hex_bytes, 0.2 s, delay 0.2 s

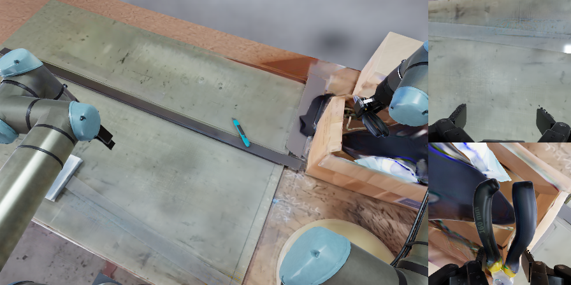R 475 668 458, 2 99 17, -98 6 -20, 49. L -346 701 366, 22 97 -10, -89 25 39, 87. Camera 952, 0 89 46, 100 0 0

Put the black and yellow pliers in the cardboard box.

8A26B196D8337FE8C0E7E800800800800800800013
